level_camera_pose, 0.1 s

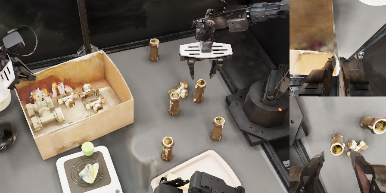R 177 906 823, 0 100 -1, -100 0 -3, 47. L -339 900 816, 60 73 33, -47 -1 88, 6. Camera 1022, 0 77 63, 100 0 0
R544726456500600499400500497047 L415725454560573533453499588006

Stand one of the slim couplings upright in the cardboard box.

R544727456500600499400500497046 L415727453559574531454499589000
